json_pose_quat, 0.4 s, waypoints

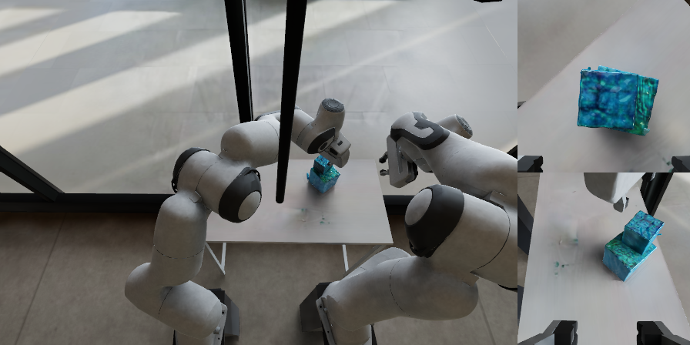R 406 -423 266, 11 45 -89, 98 -21 1, 37. L 499 -226 210, 1 -3 -100, -74 -68 1, 78. Camera -102 21 1132, 51 0 -86, -5 -100 -3
{"right": {"position": [0.406, -0.423, 0.266], "rotation": [0.144, -0.754, -0.613, -0.188], "gripper": 0.037}, "left": {"position": [0.499, -0.226, 0.210], "rotation": [0.011, 0.916, -0.401, 0.008], "gripper": 0.078}}

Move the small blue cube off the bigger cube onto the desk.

{"right": {"position": [0.408, -0.423, 0.264], "rotation": [0.155, -0.748, -0.617, -0.186], "gripper": 0.040}, "left": {"position": [0.521, -0.255, 0.189], "rotation": [0.002, 0.916, -0.400, 0.001]}}
